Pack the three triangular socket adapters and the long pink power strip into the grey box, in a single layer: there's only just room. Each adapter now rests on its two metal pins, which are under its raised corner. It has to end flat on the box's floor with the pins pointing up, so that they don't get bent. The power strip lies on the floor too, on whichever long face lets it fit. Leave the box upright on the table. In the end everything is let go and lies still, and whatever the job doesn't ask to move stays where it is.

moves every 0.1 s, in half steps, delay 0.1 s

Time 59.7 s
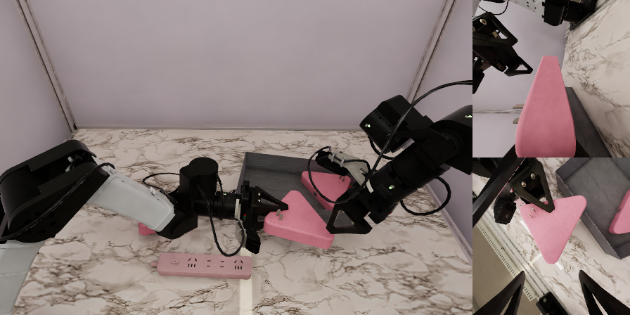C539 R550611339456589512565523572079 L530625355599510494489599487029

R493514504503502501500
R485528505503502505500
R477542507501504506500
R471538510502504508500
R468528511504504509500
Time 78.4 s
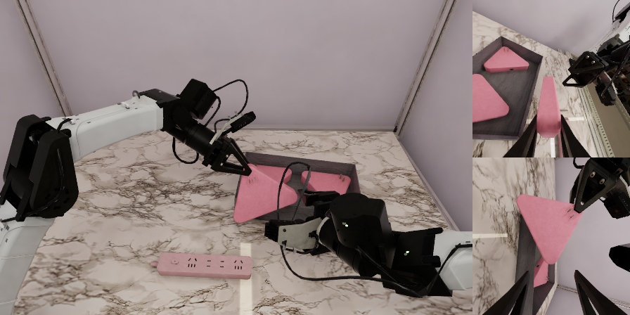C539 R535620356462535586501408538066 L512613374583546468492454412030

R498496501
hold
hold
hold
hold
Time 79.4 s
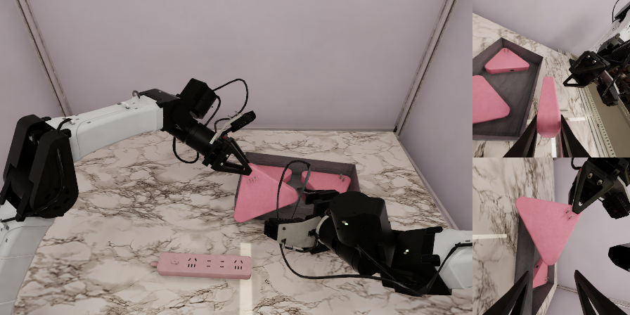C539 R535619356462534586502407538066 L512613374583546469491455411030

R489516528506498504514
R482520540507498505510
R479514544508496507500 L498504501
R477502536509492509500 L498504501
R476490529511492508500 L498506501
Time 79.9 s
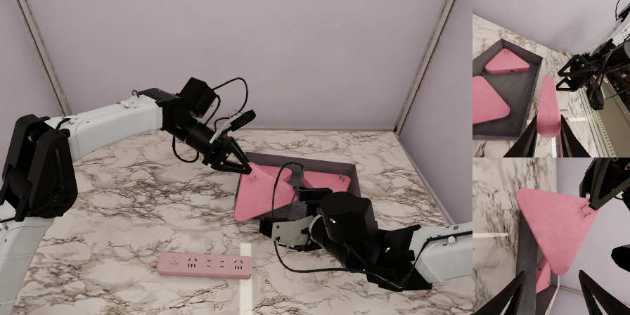C539 R534626362464535586502408539079 L512612374583546469491455411030

R477480522511492508500 L500506500
R478480519510494506500 L500504500
R482484518507494505500 L500504500
R486488518506494504500 L498504501
R486492518505496502500 L498504501
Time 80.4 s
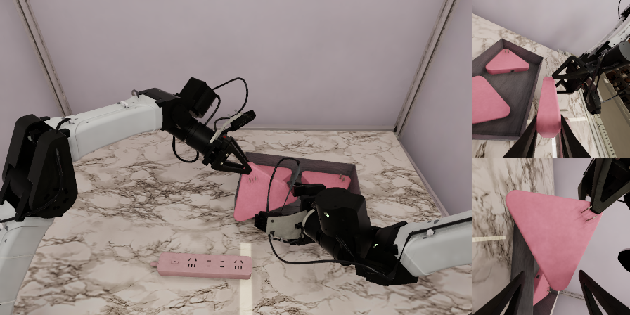C539 R531626366461532586504407537079 L512612374583546469492455411030

R486492518505496502500
R487492515505496502500
R492492511505496502500
R494490505505496502500
R495488503505496502500
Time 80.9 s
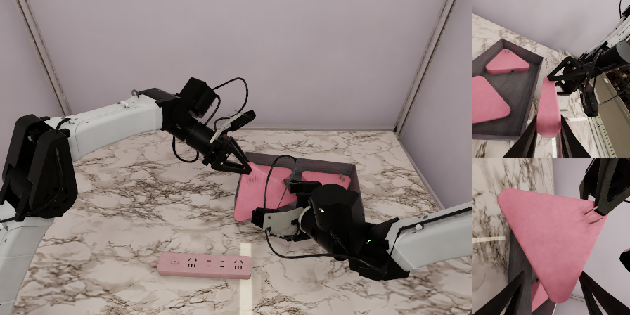C539 R530626368461532586505407537079 L512612374583546469492456411030

R495488503505496502500
R495490503504496500500
R496492502504496500500
R498494501
hold
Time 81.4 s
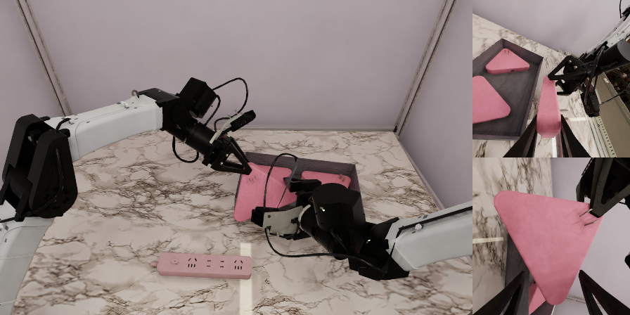C539 R529625369460530587505406535079 L512612374583546469492456411030

hold
hold
hold
hold
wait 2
R502502499500500500460
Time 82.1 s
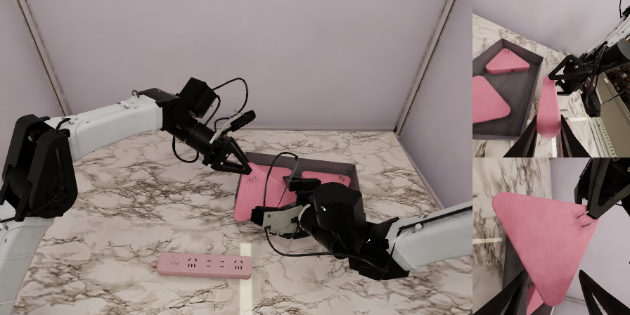C539 R529625369460530587505406534079 L512612374583546469492456411030

R502502499500500500460
R502502499500500500460
R502502499500500500460
R502502499500500500460
R502504499500500500460
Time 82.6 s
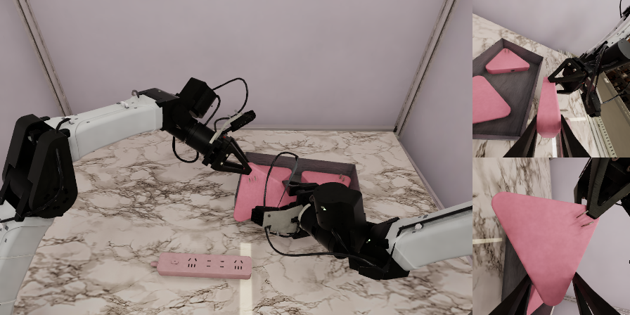C539 R529625369460529587505406534058 L512613374583546469492456411030

hold
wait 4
L500500500498500501540
L500500500498500501540
L500500500498500501537
R498494501
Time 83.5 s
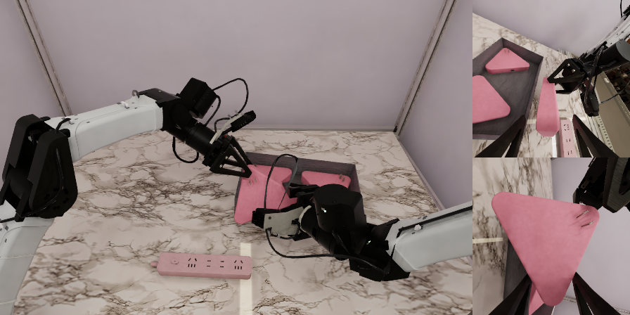C539 R530626368459531586504406535058 L512613374583547469492455411069

R496490502
R496490502
R496490502
R496490502
R496490502
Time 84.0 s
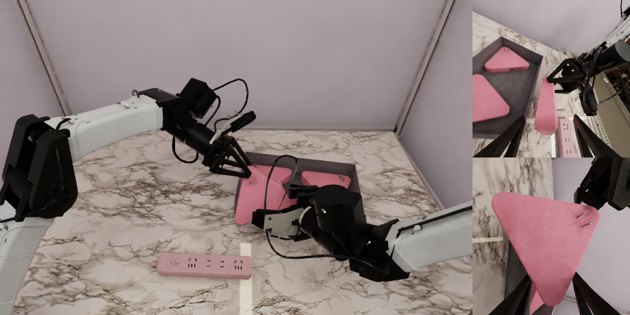C539 R530626368459531586503406535058 L512612374583547469492455411069

R496490502 L493498504
R496490502 L483496506
R503482505495504503490 L462488509
R506476508487506504490 L441480516503500501500
R520462517471516510490 L421490498510502506500
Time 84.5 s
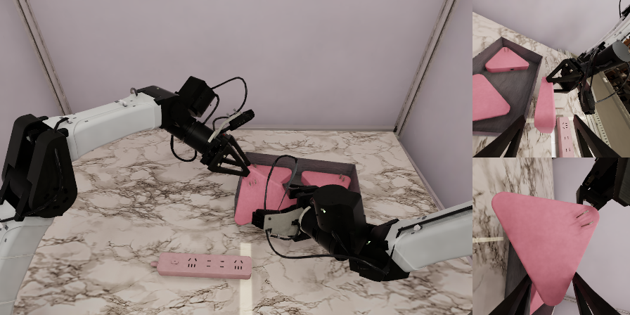C539 R530627369460533586503407537058 L509612375582547469492455411069

R534448524460522513490 L411500477516504514500
R546452526443530516490 L410528435528506524500
R556470524431532514490 L411554410536508533500
R562502517420532510490 L411580401544508541500
R566526508413532509490 L419592411554508543500
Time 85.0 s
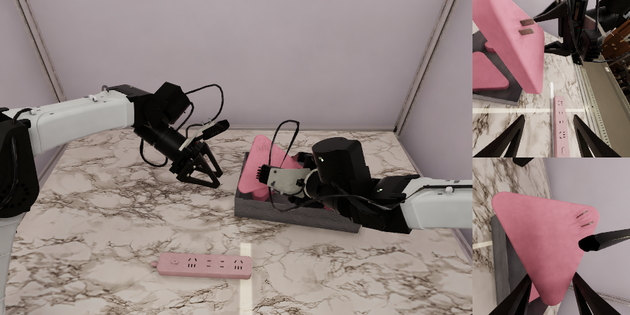C539 R535611378469548582522420555057 L491616363575560471496461408069

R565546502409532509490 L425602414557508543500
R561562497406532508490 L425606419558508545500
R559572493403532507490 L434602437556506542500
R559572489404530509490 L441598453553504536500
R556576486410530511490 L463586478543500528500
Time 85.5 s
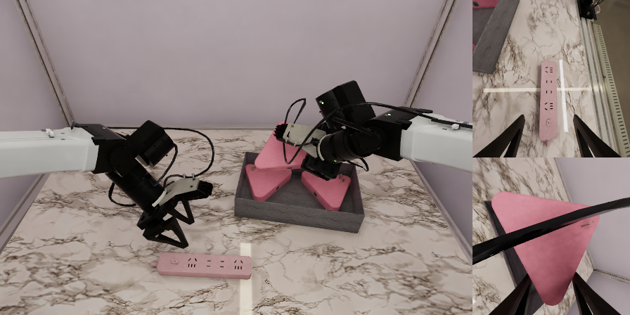C539 R546613387479578559543453577057 L478633341555582483494483402069

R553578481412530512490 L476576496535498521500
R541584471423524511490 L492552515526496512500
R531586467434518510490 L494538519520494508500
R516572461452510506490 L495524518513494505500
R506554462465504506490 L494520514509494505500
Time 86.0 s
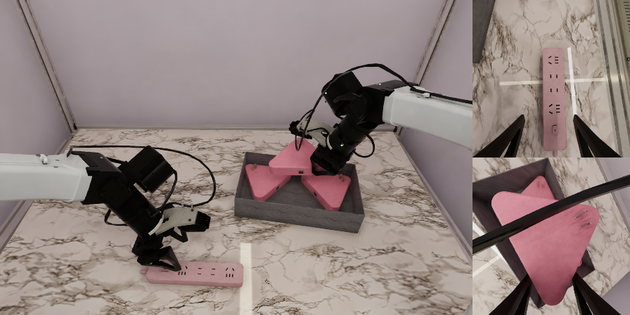C539 R555625390482593531559485580057 L476640340550586492493495400069

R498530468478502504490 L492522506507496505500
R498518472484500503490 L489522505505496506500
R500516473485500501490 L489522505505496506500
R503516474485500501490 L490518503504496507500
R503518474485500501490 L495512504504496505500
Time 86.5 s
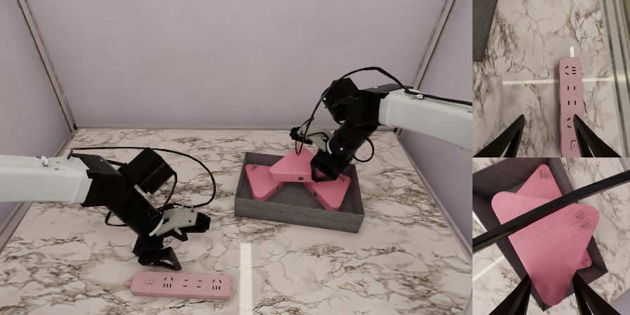C539 R554627389480594528560489579057 L475642340548587494494497400069

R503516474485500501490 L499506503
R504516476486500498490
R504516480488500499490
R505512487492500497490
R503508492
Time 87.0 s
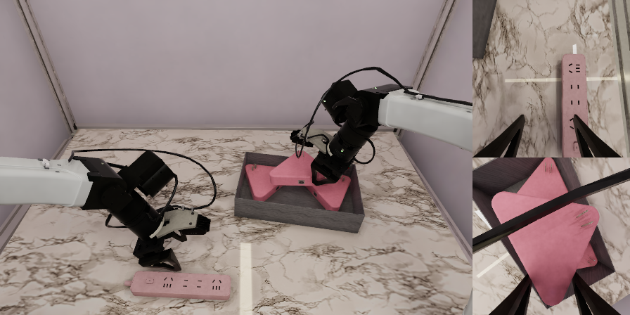C539 R554628386480595523560494580057 L475643341547588497495499400069

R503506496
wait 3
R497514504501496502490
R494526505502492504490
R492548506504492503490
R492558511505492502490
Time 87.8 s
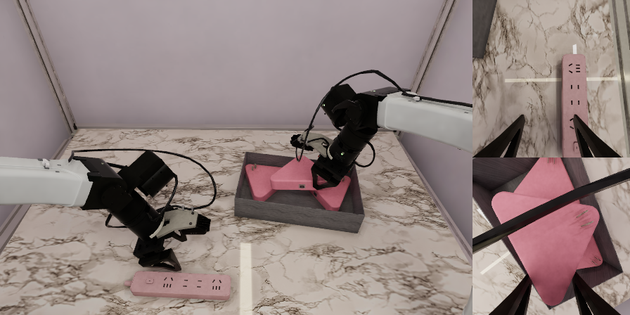C539 R555632384480596520559496580057 L475643341547588497496499400069

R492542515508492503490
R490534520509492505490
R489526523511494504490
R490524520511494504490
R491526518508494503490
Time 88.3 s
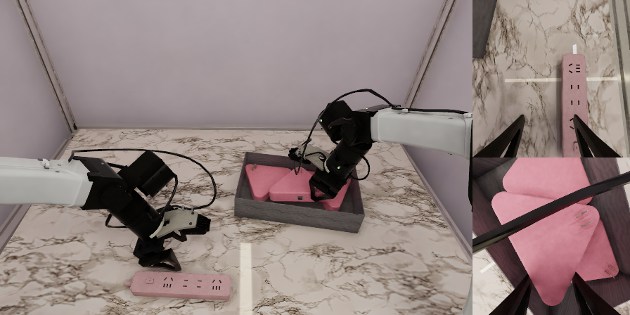C539 R555641385480596519558496581057 L475643341547588497496499400069

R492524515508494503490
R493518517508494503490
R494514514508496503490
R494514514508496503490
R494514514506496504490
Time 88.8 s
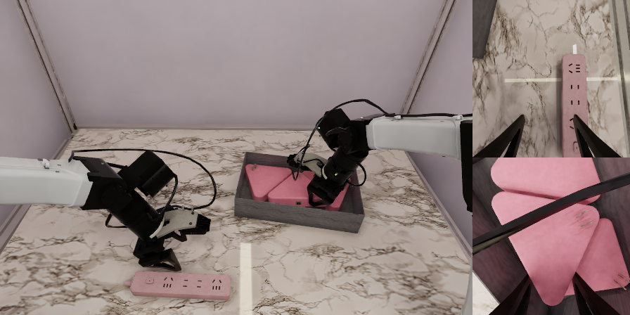C539 R554645385479596520558496581057 L475643341547588497496499400069

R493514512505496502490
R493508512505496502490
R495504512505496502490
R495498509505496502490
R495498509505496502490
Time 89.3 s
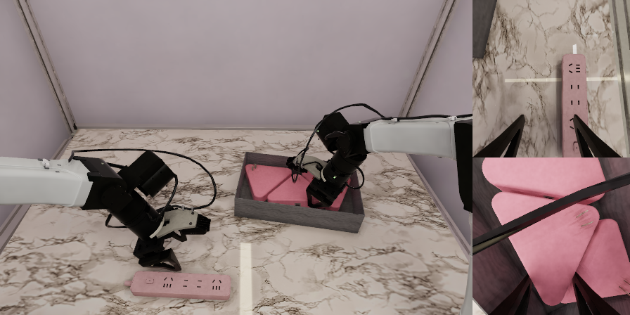C539 R554647386479596520558496581057 L475643341547588497496499400069

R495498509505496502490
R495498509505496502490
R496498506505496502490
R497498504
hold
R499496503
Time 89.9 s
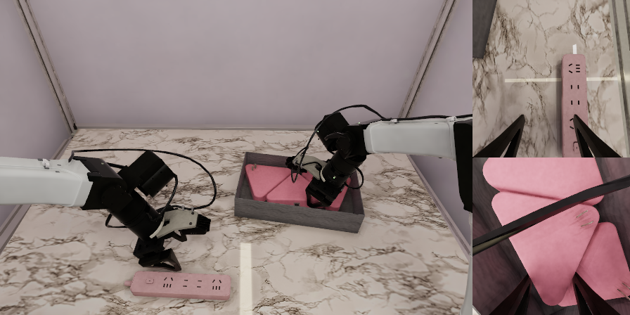C539 R554648387478595521557494582057 L475643341547588497495499400069

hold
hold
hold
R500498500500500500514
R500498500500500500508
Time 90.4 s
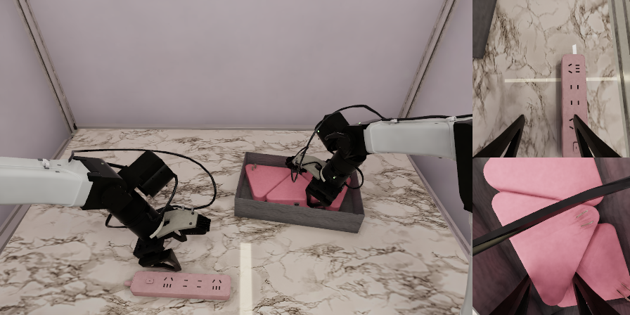C539 R554648387478595522557494582057 L475643341547588496495498400069

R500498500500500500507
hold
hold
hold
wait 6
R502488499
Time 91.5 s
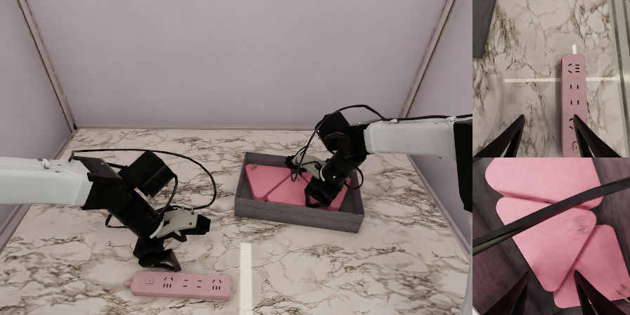C539 R553647387477595522557495582065 L475643341547588496495498400069

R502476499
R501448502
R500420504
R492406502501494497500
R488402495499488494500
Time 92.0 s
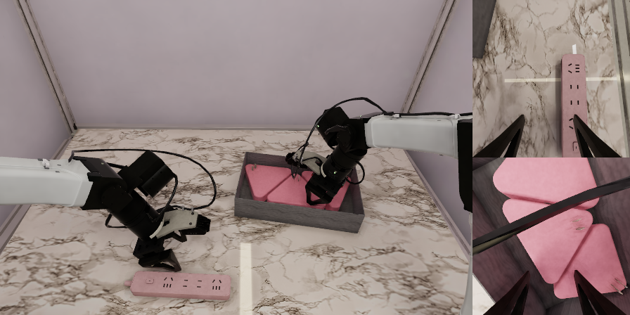C539 R553641387478595520556495583065 L475643341547588496495498400069

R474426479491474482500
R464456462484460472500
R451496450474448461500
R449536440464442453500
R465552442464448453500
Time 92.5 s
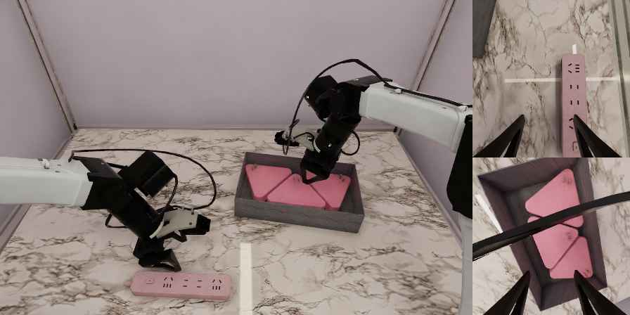C539 R544629387485598514537493593065 L475643341547588496495498400069

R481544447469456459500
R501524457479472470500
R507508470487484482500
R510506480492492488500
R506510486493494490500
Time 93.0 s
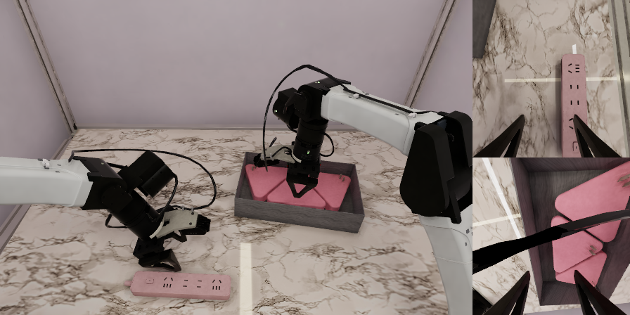C539 R541633381497600501519500598065 L475643341547588496495498400069

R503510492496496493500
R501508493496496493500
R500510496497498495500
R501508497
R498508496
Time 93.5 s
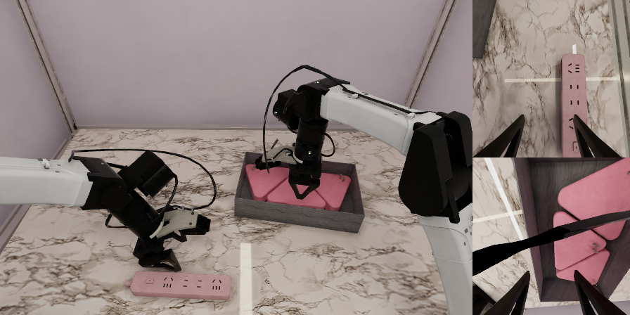C539 R542633381500600499518501598065 L475643341547588496495498400069

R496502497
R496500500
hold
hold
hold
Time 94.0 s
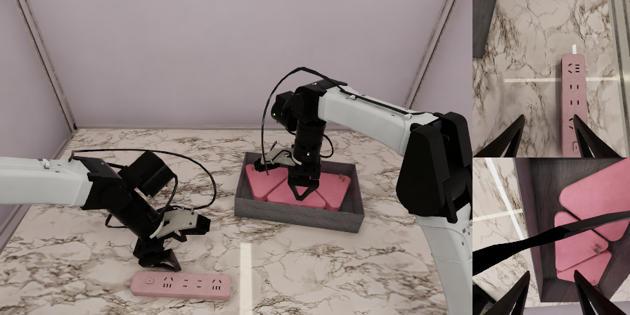C539 R542634380501600499517501598065 L475643341547588496495498400069

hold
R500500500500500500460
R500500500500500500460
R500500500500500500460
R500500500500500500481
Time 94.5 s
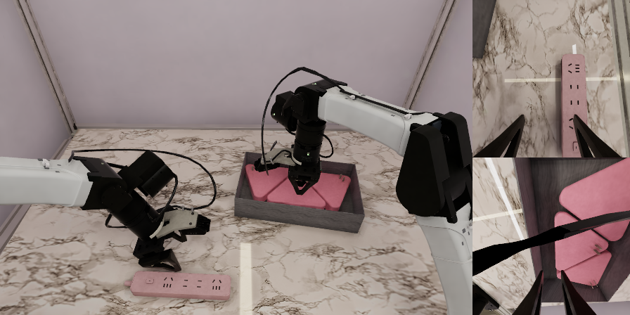C539 R542634380501600499517501598020 L475643341547588496495498400069

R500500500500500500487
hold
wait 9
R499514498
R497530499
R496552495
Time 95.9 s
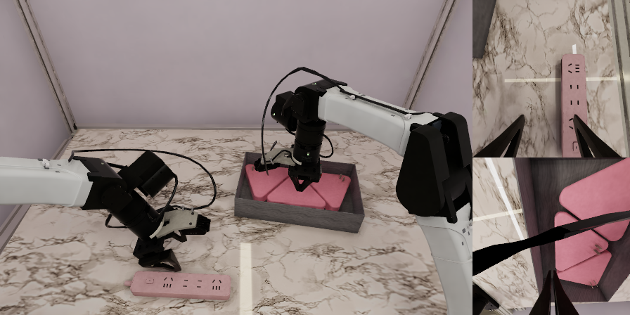C539 R542634380501600498517502598004 L475643341547588496495498400069

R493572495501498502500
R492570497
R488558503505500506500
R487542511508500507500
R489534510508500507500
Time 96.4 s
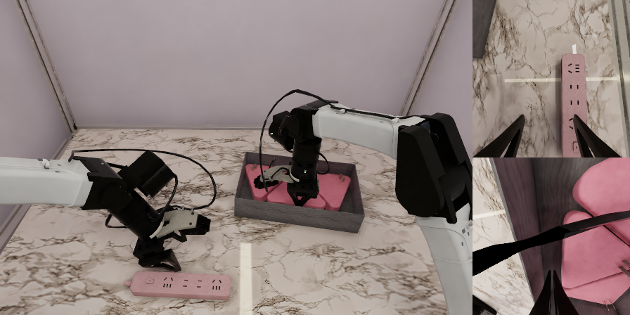C539 R542646378502600496517503599004 L475643341547588496495498400069

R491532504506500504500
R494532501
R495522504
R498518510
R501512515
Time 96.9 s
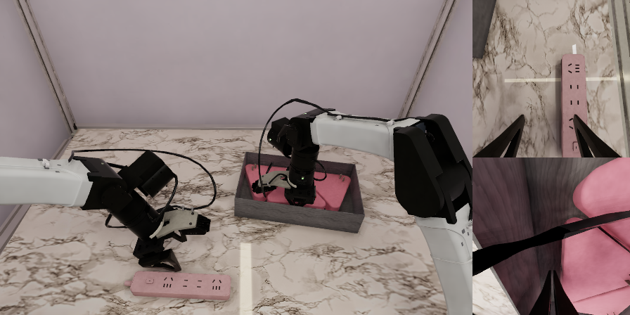C539 R541650379501600498516501599004 L475643341547588496495498400069

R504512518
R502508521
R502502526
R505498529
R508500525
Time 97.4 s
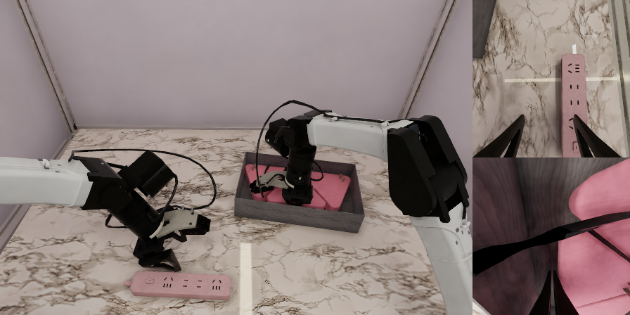C539 R540651381501600499515501599004 L475643341547588496495498400069

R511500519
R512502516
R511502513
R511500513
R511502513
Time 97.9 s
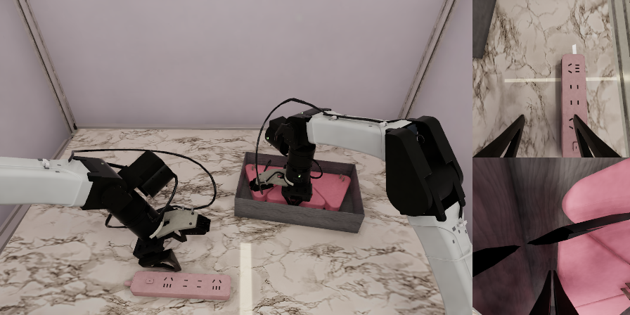C539 R540651382501600499515501599004 L475643341547588496495498400069

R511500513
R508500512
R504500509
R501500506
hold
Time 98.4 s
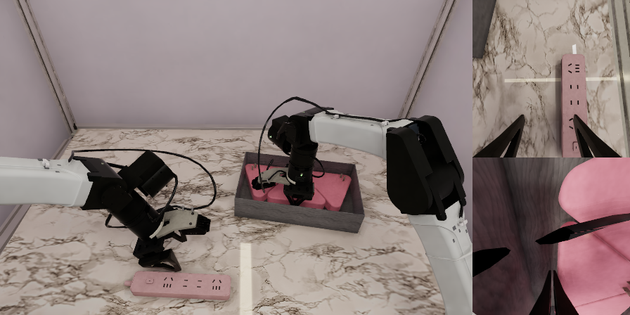C539 R541651383500600498516502599004 L475643341547588496495498400069

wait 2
R501490502 L489496492
R499480503 L480492481
R501452502 L458488460498502501500
R500426500 L440486440
R503414496 L440498436
R505414488 L448510439495502503500
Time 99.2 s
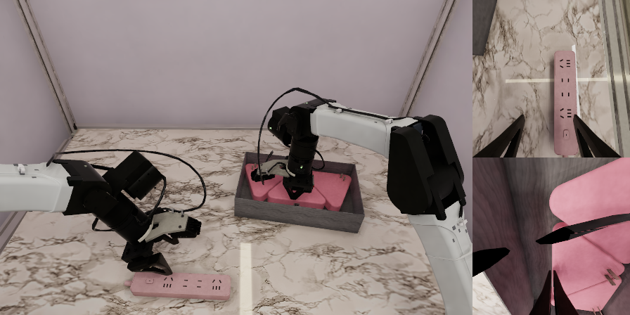C539 R539643387498600503516497599004 L469639335549587498495500400069

R510440475491500495500 L469524459495502503500
R512462470488500495500 L486534471494502505500
R513488467486500494500 L497528484495502503500
R511498472488500495500 L501520493
R507500479491500495500 L499518498
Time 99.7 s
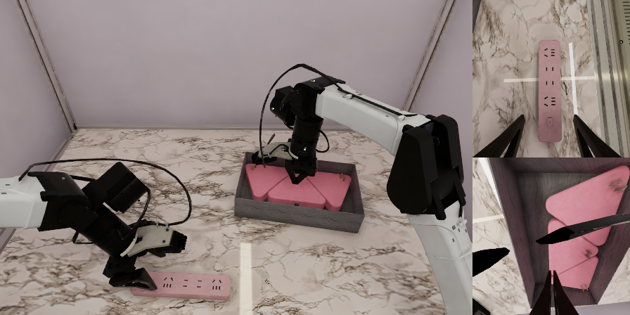C539 R540634386498600502517498599004 L465641329548588496494499400069

R505500482492500497500 L502514499
R503500483493500499500 L502516499
R502500486495500498500 L501516497
R503500488 L499514498
R502500490 L500510500
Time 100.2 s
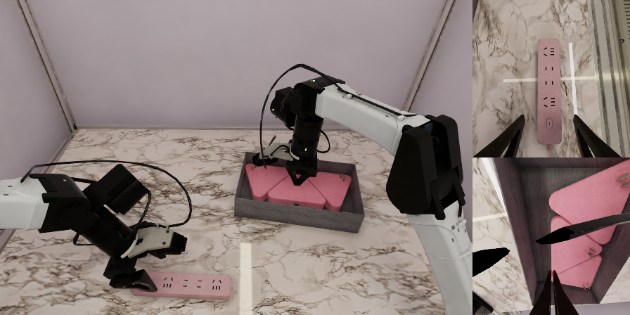C539 R541634385500600500517500599004 L465643329547588495494498400069

R500500491
R499500494
R499500494
R500500496
R500500496
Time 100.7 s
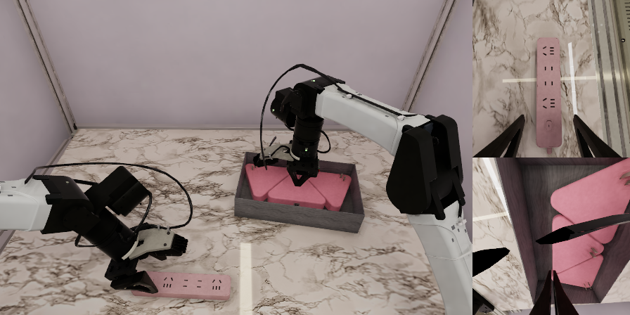C539 R541634385500600500517500599004 L466643329548588495493498400069

hold
R497498499
R497496499
R498496501
R498496501
R498496501
R498494501
R499494503
R499494503 L504514500
R499494503 L507530501
R498496501 L508530503
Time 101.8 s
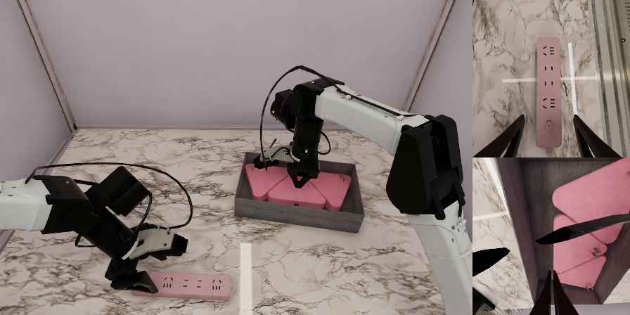C539 R541635384501600499517501599004 L466644329547588495494497400069

R498496501 L512530503
R498496501 L518520505
R499496503 L519520506505500497500
R499496503 L516520506
R499496503 L514518506505498497500
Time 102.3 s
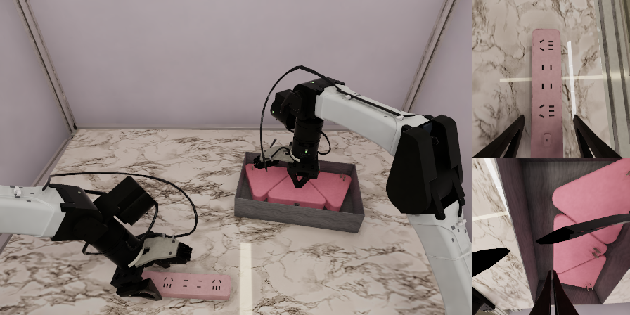C539 R541635384501600499517501599004 L467650328547588493494495400069

R498496501 L512516507505498497500
R498496501 L511514508505498497500
R498496501 L510512511506498499500
R500496500 L511512508
L508510507
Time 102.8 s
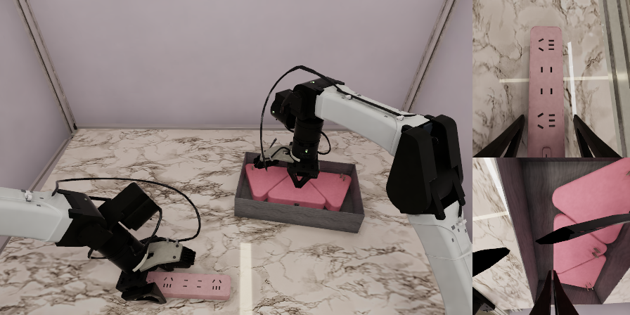C539 R541635384501600499517501599004 L469653328548588493494496400069

L504508507
L502504508
L500502509
R502504499 L500502509
R502504499 L500502509
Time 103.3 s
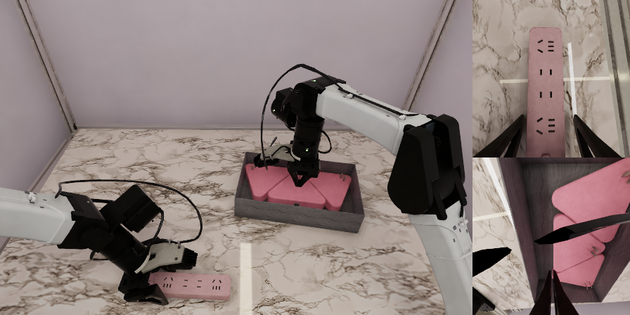C539 R541634384500600499517500599004 L470653328548587494494496400069

L500502509
L499502507
L498502505
hold
hold
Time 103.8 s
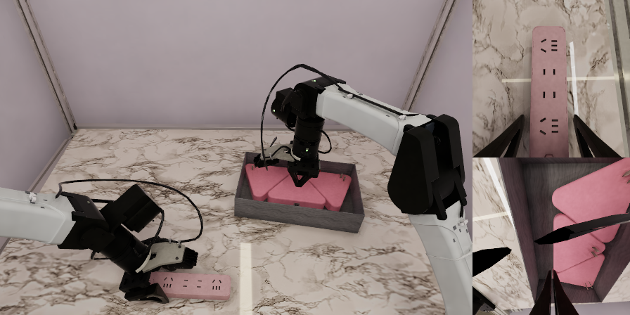C539 R541634384500600499517500599004 L470654329548588496495498400069

hold
hold
L500500500500500500460
L500500500500500500460
L500500500500500500460
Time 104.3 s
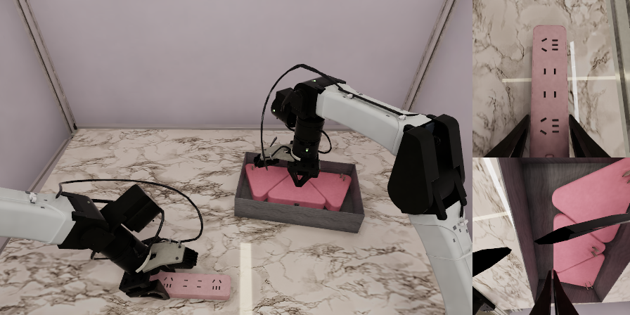C539 R541634384500600499517500599004 L470654329548588496495498400045

L500500500500500500460
L499500498500500500460
L499500498500500500460
hold
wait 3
R505496488495502503540 L499490498
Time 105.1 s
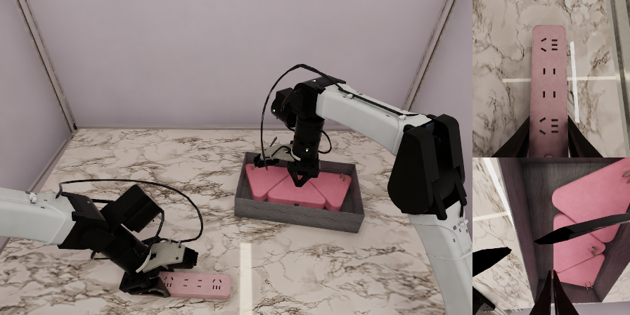C539 R541634384500600499517500599004 L470654329548588496495498400045

R513488476492504506540 L499480498
R526470443480510519531 L504456500500502500490
R534446419473518531506 L508432503502502499490
R532418406466528545500 L533408517511508495490
R521402401460536555500 L561392535523516489490
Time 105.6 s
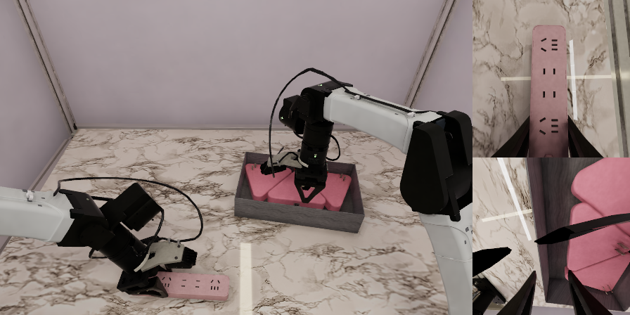C539 R547632374492599487522515596047 L469650329545589495495497400045

R498410401448540559500 L600394554538526482490
R479424401440542560500 L621404566548532479490
R455436417434542561500 L634420575553536481490
R440438431430542561500 L643424584559538480490
R419440457434542561500 L649416590563540474490
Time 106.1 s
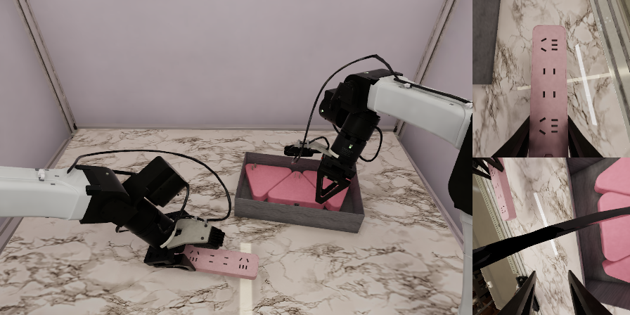C539 R546620360457584466534549580047 L488639338551586505478518404045

R405446478433542559500 L652404593566540470490
R404468491440538550500 L633408580559534471490
R405486502447532542500 L614414569551530473490
R426500503461522530500 L576428547539520479490
R440502500475514521500 L552436533527514482490
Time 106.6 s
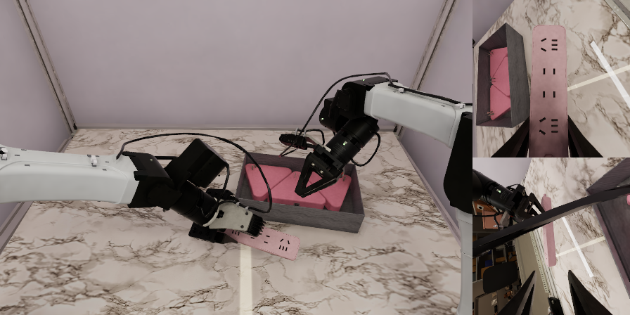C539 R532614358431559458532577556047 L507633350560579516464544418045

R462500501485508514500 L536442523519508484490
R475500503487506511500 L532444520516506483490
R484500503491504509500 L531444518514506484490
R487502502491502509500 L531446518514504484490
R487502502490502507500 L528450517513504485490
